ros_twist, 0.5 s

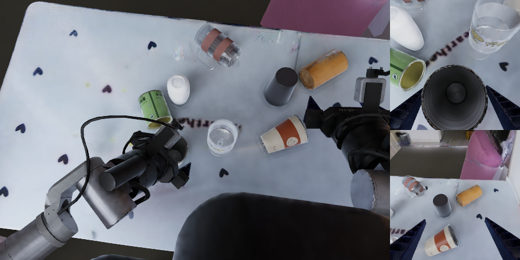R 439 -220 249, 82 11 -57, 13 -99 -1, 103. L 328 120 74, 55 -37 -75, -59 -81 -3, 103. Camera 118 38 911, 31 4 -95, 13 -99 0

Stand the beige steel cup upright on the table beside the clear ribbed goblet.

right_twist: {linear: {x: 0.000, y: 0.000, z: 0.000}, angular: {x: 0.00, y: 0.00, z: 0.00}}
right_gripper: {position: 0.103}
left_twist: {linear: {x: 0.005, y: -0.003, z: 0.012}, angular: {x: 0.12, y: 0.27, z: -0.23}}
left_gripper: {position: 0.103}
